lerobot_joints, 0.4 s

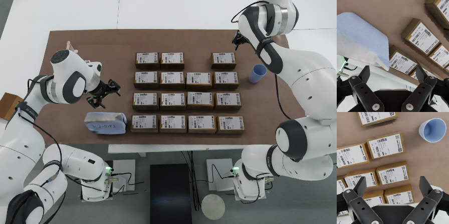R joints -11 -14 15 -109 2 97 20, 489 -347 317, -1 0 -100, -25 -97 0, 88. L joints -21 -50 3 -153 -14 106 -49, 282 285 223, -5 -27 -96, 60 -77 19, 88. Camera -140 10 1135, 37 1 -93, -1 -100 -1
{"right_j1.pos": -10.8, "right_j2.pos": -13.7, "right_j3.pos": 14.7, "right_j4.pos": -108.9, "right_j5.pos": 2.3, "right_j6.pos": 96.9, "right_j7.pos": 20.3, "right_grip.pos": 100, "left_j1.pos": -21.3, "left_j2.pos": -50.0, "left_j3.pos": 3.0, "left_j4.pos": -152.7, "left_j5.pos": -13.9, "left_j6.pos": 106.3, "left_j7.pos": -48.7, "left_grip.pos": 99}

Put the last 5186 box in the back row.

{"right_j1.pos": -10.8, "right_j2.pos": -13.7, "right_j3.pos": 14.7, "right_j4.pos": -108.9, "right_j5.pos": 2.3, "right_j6.pos": 96.9, "right_j7.pos": 20.3, "right_grip.pos": 100, "left_j1.pos": -16.6, "left_j2.pos": -50.2, "left_j3.pos": 5.6, "left_j4.pos": -152.3, "left_j5.pos": -11.7, "left_j6.pos": 104.0, "left_j7.pos": -51.1, "left_grip.pos": 100}
